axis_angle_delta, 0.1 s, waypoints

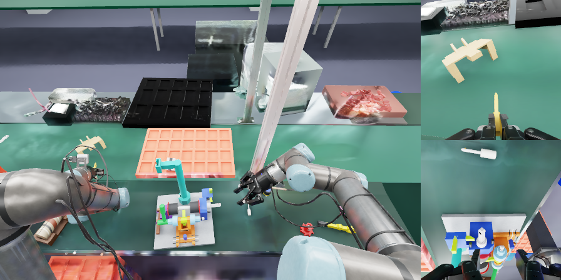R 388 -77 163, -20 69 -70, -97 -21 7, 50. L 543 613 73, 65 26 -72, 19 -97 -18, 9. Camera -59 10 974, 68 4 -73, 5 -100 0

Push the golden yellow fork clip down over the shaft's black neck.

right position: 0.0 0.0 0.0; gripper: 5.0
left position: -0.6 -1.1 1.2; rotation: 0.54 0.33 -0.78 5.4; gripper: 0.0
